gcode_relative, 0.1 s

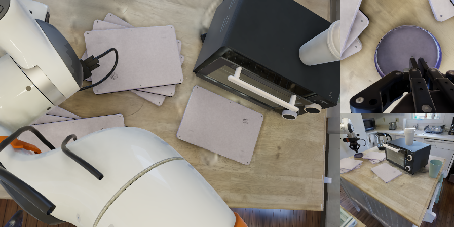R 612 338 59, -1 -1 -100, -58 82 0, 8. Camera 454 202 735, 7 -26 -96, -3 -97 26

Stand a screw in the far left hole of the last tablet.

G91 G1 X-0.7 Y-0.3 Z-4.2 A0.0 B0.0 C0.0 S8.3
